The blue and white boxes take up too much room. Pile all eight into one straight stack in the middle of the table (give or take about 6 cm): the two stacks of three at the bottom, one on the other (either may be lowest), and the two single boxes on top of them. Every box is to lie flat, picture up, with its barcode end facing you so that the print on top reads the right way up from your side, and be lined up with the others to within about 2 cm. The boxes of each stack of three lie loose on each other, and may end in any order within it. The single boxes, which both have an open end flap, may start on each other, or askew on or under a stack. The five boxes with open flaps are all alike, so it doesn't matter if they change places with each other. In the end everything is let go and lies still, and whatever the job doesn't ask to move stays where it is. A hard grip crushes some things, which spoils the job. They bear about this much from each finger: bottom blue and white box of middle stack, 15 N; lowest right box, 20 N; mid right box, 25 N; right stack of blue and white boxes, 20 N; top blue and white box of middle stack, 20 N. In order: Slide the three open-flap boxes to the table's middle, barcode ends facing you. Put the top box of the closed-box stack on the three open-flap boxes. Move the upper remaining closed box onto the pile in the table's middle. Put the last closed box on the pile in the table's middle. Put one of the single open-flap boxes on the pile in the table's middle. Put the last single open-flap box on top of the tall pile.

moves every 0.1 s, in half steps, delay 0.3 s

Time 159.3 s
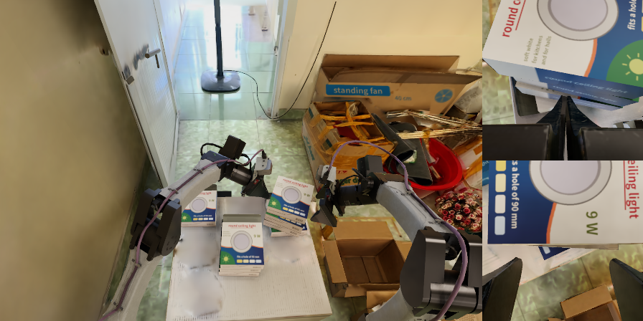C548 R562675360424559527536503593086 L530680373589540479480494402000

R480494514504498502500 L517460496510500493500
R476490514508496504500 L522454490509504492500
R473484517510494508500 L528448481508506490500
R466474518512494511500 L532442473508508487500
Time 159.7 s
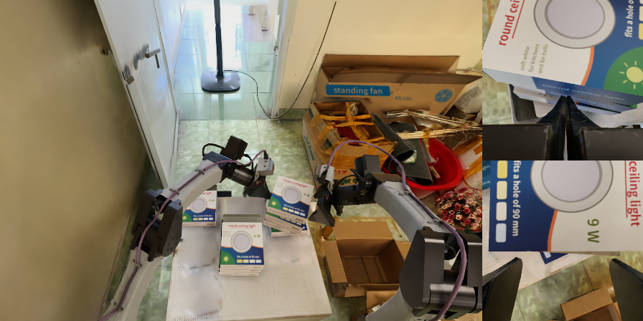C548 R561675360424559527535504593086 L532679372589539478479494402000

R467458516511494512500 L534426469507510485500
R464442515512492514500 L537408462506512484500
R465422512515492514500 L535398463506512484500
R465404512516492513500 L534388462504512485500
